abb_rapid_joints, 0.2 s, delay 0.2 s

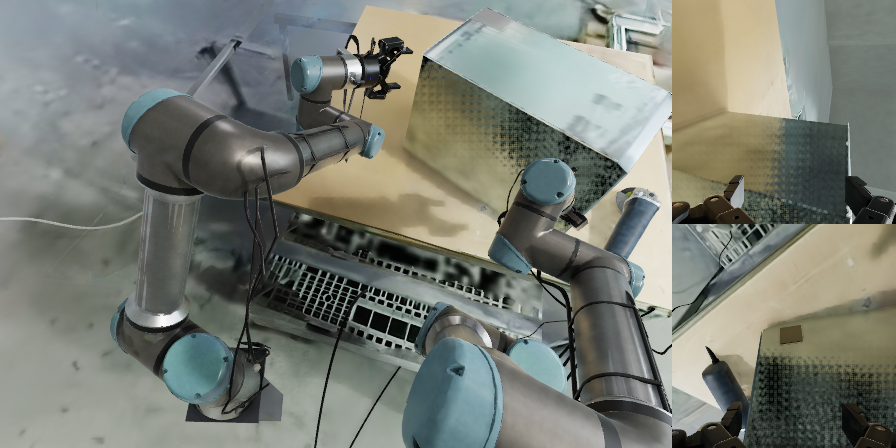R joints 61 -117 145 -155 -107 21, 364 -443 213, 36 -53 -77, 82 57 0, 85. L joints 59 -54 88 -193 -115 94, 729 -111 297, 51 -80 -32, 25 -22 94, 88. Camera -119 48 933, 51 1 -86, 2 -100 0
T_ROB_R: MoveAbsJ [61.1,-117.2,145.2,-154.9,-106.7,20.8], vmax, fine, tool0;
T_ROB_R: g_MoveTo 85.2;
T_ROB_L: MoveAbsJ [58.9,-54.1,87.6,-192.6,-114.9,94.0], vmax, fine, tool0;
T_ROB_L: g_MoveTo 87.6;

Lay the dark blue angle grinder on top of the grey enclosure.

T_ROB_R: MoveAbsJ [62.0,-121.5,143.5,-148.8,-107.2,21.5], vmax, fine, tool0;
T_ROB_R: g_MoveTo 87.6;
T_ROB_L: MoveAbsJ [59.5,-57.5,90.3,-191.9,-115.5,94.3], vmax, fine, tool0;
